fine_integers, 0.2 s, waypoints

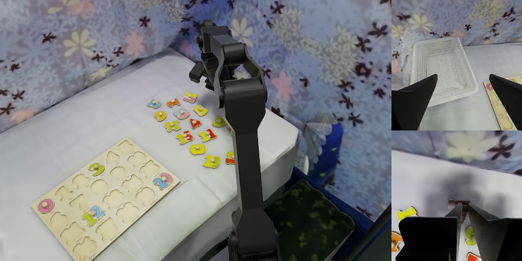R 411 -505 52, 8 -34 -94, -96 -28 2, 8. L 353 231 289, 77 -1 -64, 0 -100 1, 86. Camera -126 -18 698, 55 -38 -74, -60 -80 -3
41062,-50479,5241,23131,-17250,3906,773,35322,23055,28901,28319,59,13312,8600

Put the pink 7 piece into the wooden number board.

46552,-29417,5086,27844,-9975,4419,0,35325,23060,28928,28314,72,13321,8600
